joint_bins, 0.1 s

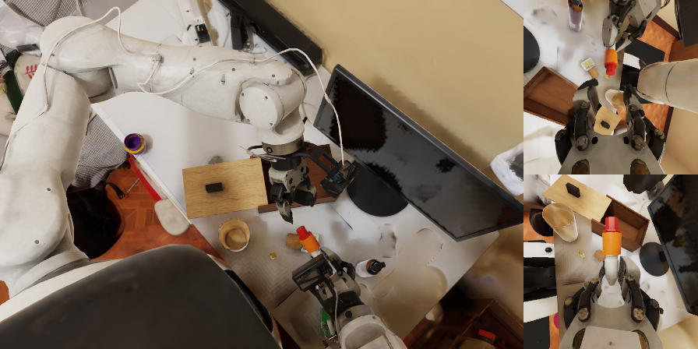R joints -2 -33 -25 -119 -43 -7 9, 337 -21 172, 23 80 -56, 96 -10 25, 24. L joints 11 -40 -10 -100 -14 -28 -66, 347 81 239, -23 -62 -75, -87 -21 44, 42. Camera 200 -2 1041, 17 22 -96, 79 -61 0

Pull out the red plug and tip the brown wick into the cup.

128 128 128 128 128 128 128 0 128 128 128 128 128 128 128 87
